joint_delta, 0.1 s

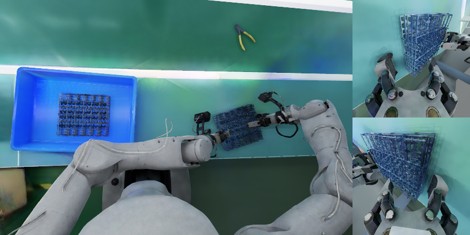R joints -10 -22 -24 -49 38 -50 75, 297 -484 35, -17 57 -81, 24 -77 -59, 92. L joints 37 -107 7 -67 -58 31 19, 248 -322 40, 21 -68 -70, 20 -67 71, 86. Camera 295 -2 838, 3 -14 -99, -1 -99 14

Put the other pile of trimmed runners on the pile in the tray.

R496496498504500499497501 L502499502503500501500499
